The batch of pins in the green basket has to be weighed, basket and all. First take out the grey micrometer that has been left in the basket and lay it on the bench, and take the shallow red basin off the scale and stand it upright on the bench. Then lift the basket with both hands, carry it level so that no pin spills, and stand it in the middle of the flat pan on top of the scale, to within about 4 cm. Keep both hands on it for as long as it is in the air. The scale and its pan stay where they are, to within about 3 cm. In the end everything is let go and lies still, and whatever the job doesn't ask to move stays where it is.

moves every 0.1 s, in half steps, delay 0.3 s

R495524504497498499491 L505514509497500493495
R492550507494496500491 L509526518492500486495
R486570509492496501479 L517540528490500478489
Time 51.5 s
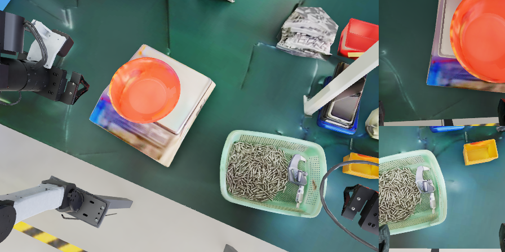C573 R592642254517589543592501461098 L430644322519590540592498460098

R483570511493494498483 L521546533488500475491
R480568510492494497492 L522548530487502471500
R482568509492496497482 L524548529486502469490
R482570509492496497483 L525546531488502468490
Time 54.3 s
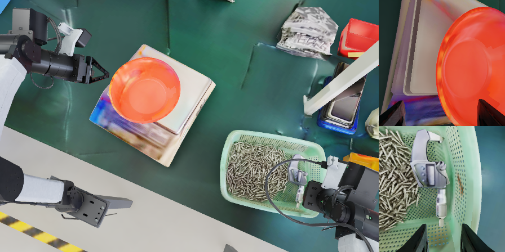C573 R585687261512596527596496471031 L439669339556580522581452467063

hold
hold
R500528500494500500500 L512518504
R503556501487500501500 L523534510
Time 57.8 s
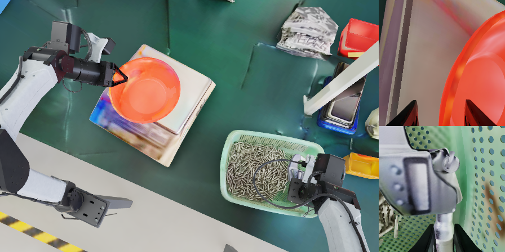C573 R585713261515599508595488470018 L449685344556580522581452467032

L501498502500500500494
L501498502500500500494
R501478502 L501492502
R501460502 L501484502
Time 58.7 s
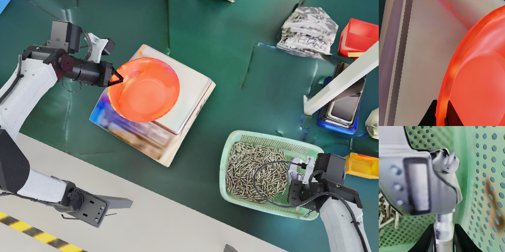C573 R584710258512599501595489471018 L449684343555581520582452469007

R509412540521500494490 L504468505505502496494
R507428540523500493490 L505472507507502495494
R505434536523500493490 L505474507507502495494
R503434531521500494490 L504474505505502496494
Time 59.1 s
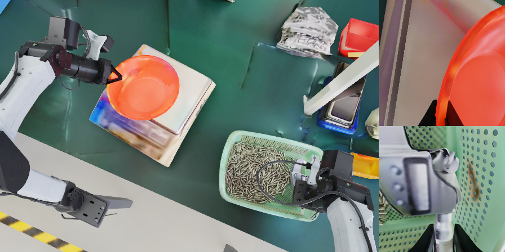C573 R584702256512599498595488471018 L449682343555581520582452469007

R504432533521500494490 L504472505505502496494
R505432535521500494490 L504472505507502495494
R505432535521500494490 L504476505507502495494
R504434533521502494490 L504476505507502495494
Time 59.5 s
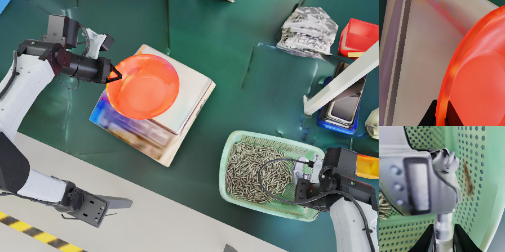C573 R584698257512599498595488472018 L449680343555581520582452469007

R504436533522502496490 L504474505507502495494
R505442530522500496490 L504474505507502495494
R505448530522500496490 L504474505507502495494
R504450528522500496490 L504476505505502496494
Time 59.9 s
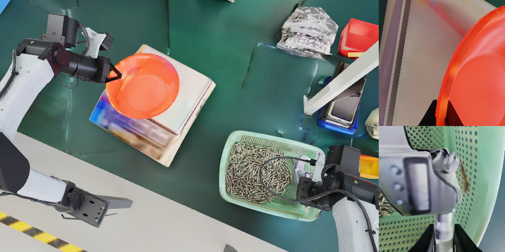C573 R584695258512599498595488472018 L449680343555581520582452469007

R504450528522500496490 L503476503505502496494
R504450528522500496490 L503480503505502496494
R504452528522500496490 L504488500
R503460525518500495490 L502490499
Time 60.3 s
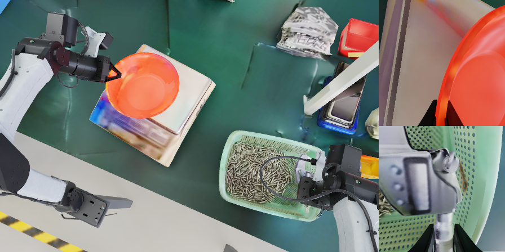C573 R584694258512599498595488472018 L449679344555581521582452469007

R499478515510500498490 L500490500
R497492510 L500492500
R495500504 L500492500
R497500503 L500494500
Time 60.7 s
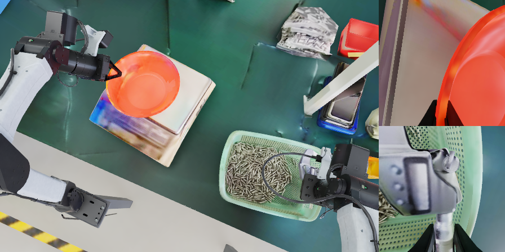C573 R585689261515599506595487471018 L449678344556580521581451468007

L500496500
hold
hold
hold
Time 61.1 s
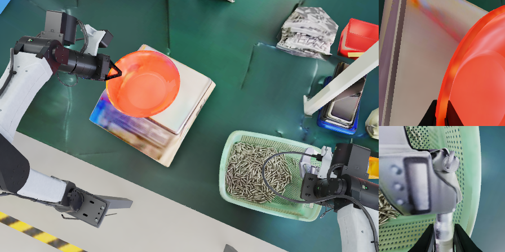C573 R585688261515599507595487470018 L450677344557580521581451467007

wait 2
R514500492 L474500510501492502494
R528500483 L450502521501486502494
R541500472 L426502530500482500494
R550500464 L415502536500480500494
R553502459 L416506538500480500494
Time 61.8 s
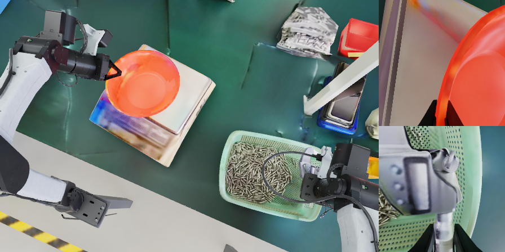C573 R585688261515599507595488470018 L449677344556580522581451468007

R534506466498494501490 L445512525498488501494
R531510463496494501490 L445522525494488500494
R536514459495494504490 L438526528493486498494
R545514449494494502490 L420526537493480498494
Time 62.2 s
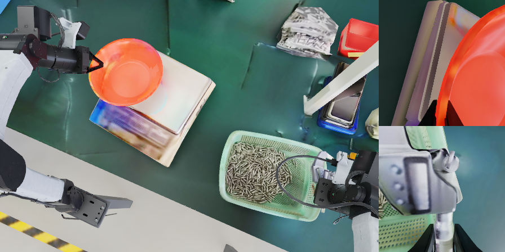C573 R593686257516598509594488467018 L435674350553579532585452476007

R531516458494494502490 L440526527493486498494
R529516459495492504490 L442524526493486498494
R532518456495492504490 L436524529493486498494
R543518449495494504490 L420524537493482498494
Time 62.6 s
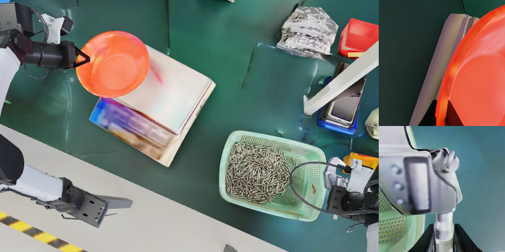C573 R600686253516598509593487467018 L425674354550579536586452484007

R527518460495494504490 L440526527493486498494
R523530464496492506490 L441530525493486498494
R525542465496492506490 L435532527493484498494
R530554456494494507490 L419536535493478498494
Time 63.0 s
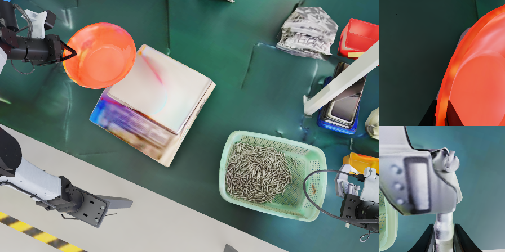C573 R607686248517598509593487467018 L415674359547579540588452491007

R513554461491494510490 L439536525492484497494
R503568469490492512490 L448556522492488497494
R497584475492494512490 L451572523493492498494
R498598471490496514490 L443588524492492497494
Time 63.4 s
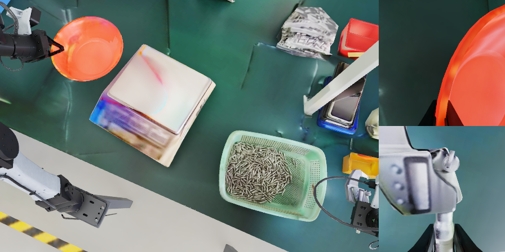C573 R614687245519597511593485467018 L405675363543578544588452498007

R492600467489496515490 L447604518490494497494
R490596469490496514490 L454610513490498497494
R487590471492496514490 L465614505490500495494
R482574470492498514490 L479598495487500494494
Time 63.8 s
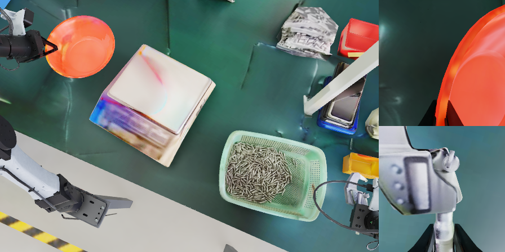C573 R617695244520597511594485468018 L397682368541578547588453502007

R480566471492498514490 L483596489487500494494
R482562475492498514490 L484590491490500495494
R484562474492498514490 L483592489489500493494
R479562474492498514490 L485592484486498492494
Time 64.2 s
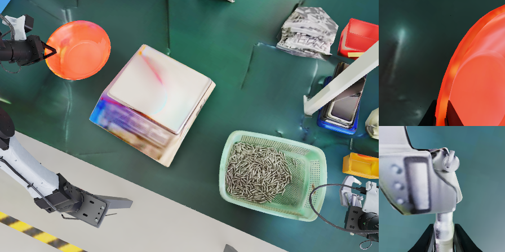C573 R618703242519597511594485469018 L391692371540578547588453502007

R479554474492498514490 L492578484487498494494
R477550474492498514490 L495570482487500494494
R477550474492498512490 L498566484489500493494
R477550474492498512490 L498568484489498493494
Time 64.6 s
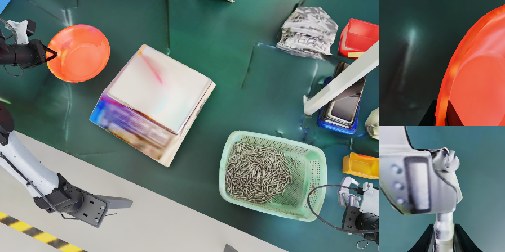C573 R619707242519598511594485469018 L388699372540578548589454502007

R477550472492498514490 L497568482487498494494
R477550474492498514490 L498568479487498494494
R477550474492498514490 L497568480487498494494
R477550472492500514490 L497566480487498494494
